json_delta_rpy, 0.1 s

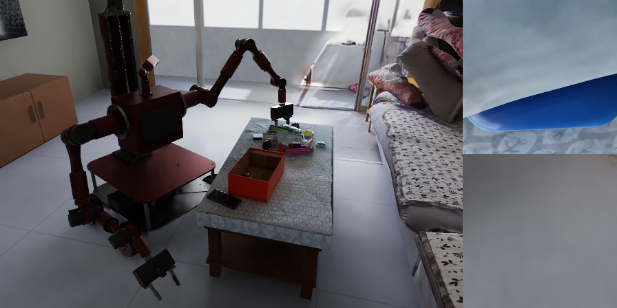R 636 -415 -272, 74 1 -67, 0 -100 -1, 92. L 389 755 21, 11 -3 -99, -23 -97 0, 91. Base. Head 40 42. Camera 1492 -989 877, -59 67 -46, 75 66 0

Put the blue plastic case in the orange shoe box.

{"left": {"grip": 0.98}}
